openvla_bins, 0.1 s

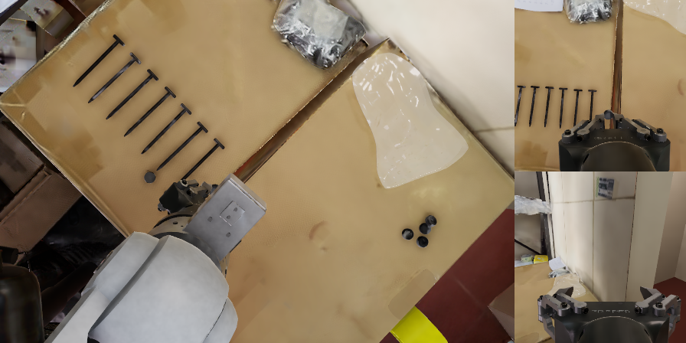R 413 151 589, -28 -94 17, 96 -27 11, 102. L -53 25 639, 5 -24 97, 74 66 12, 14. Camera 729, 12 5 -99

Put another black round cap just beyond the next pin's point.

128 128 128 128 128 128 255 109 123 131 124 127 132 0
